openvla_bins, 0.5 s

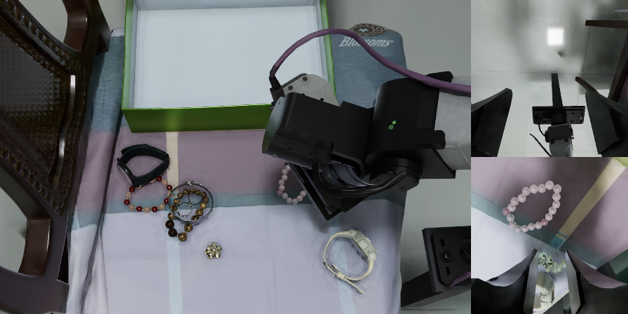R 120 45 697, -15 9 98, 83 -53 18, 31. L -501 -199 502, -1 -10 100, 100 -6 0, 87. Camera 698, 0 -36 -93

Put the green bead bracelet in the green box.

128 128 129 128 129 127 72 128 128 128 128 128 128 255
